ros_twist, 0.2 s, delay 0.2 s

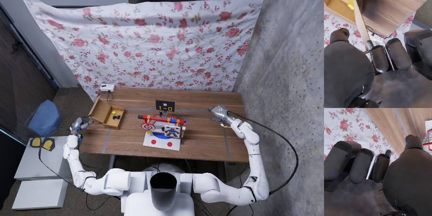R 520 -345 322, 40 12 -91, -86 -27 -42, 41, tips -43 -135 237, -42 -186 237, -13 -139 139, 5 -144 129, 24 -149 124. L 550 610 156, 53 -61 -59, 68 72 -13, 44, tips -60 141 226, -59 194 227, -25 148 130, -6 152 122, 13 163 111. Camera -184 -19 1426, 56 3 -82, 3 -100 -1

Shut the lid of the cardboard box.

right_twist: {linear: {x: 0.000, y: 0.000, z: 0.000}, angular: {x: 0.00, y: 0.00, z: 0.00}}
right_gripper: {position: 0.044}
right_thumb: {thumb_x: 0.000, thumb_y: 0.000, thumb_z: 0.000}
right_index: {index_x: 0.000, index_y: 0.000, index_z: 0.000}
right_middle: {middle_x: 0.000, middle_y: 0.000, middle_z: 0.000}
right_ring: {ring_x: 0.000, ring_y: 0.000, ring_z: 0.000}
right_little: {little_x: 0.000, little_y: 0.000, little_z: 0.000}
left_twist: {linear: {x: 0.081, y: 0.015, z: -0.010}, angular: {x: 0.00, y: 0.00, z: 0.00}}
left_gripper: {position: 0.047}
left_thumb: {thumb_x: 0.000, thumb_y: 0.000, thumb_z: 0.000}
left_index: {index_x: 0.000, index_y: 0.000, index_z: 0.000}
left_middle: {middle_x: 0.000, middle_y: 0.000, middle_z: 0.000}
left_ring: {ring_x: 0.000, ring_y: 0.000, ring_z: 0.000}
left_little: {little_x: 0.000, little_y: 0.000, little_z: 0.000}
